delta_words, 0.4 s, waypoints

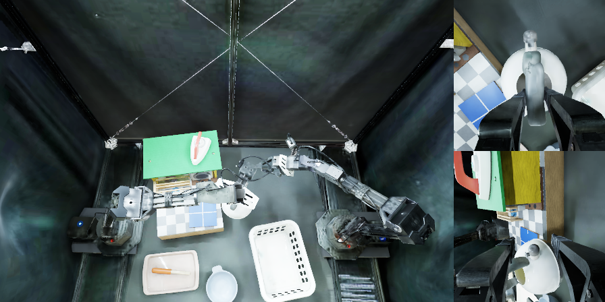R 137 1009 425, -84 50 20, 52 85 5, 41. L 45 993 309, 16 94 31, 88 0 -47, 18. Camera 1244, 0 90 44, 100 0 0

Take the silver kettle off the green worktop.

R tipaway 0 close 1 L right 25 down 54 away 3 tipaway 1 ccw 4 close 18
